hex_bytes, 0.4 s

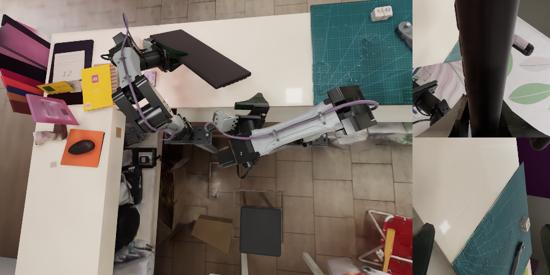R 52 687 197, -11 46 88, 24 -85 47, 87. L -197 689 395, 73 52 45, 20 -79 58, 20. Camera 856, -16 98 13, 99 16 0

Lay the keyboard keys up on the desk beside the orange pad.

7F58037FD8047EF80300292785F65B7D59D38EBFFF
